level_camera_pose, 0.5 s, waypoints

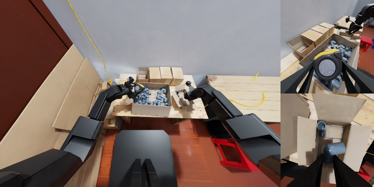R 383 578 295, -8 97 23, 93 -1 36, 25. L -16 477 317, 78 42 46, 52 -4 -86, 67. Base. Camera 670, 0 87 50, 100 0 0
R596645324492597523593499536025 L496619329578542546552496414067 B500500500

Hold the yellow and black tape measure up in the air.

R598658323494598520594499534010 L496619329578542546552496414045
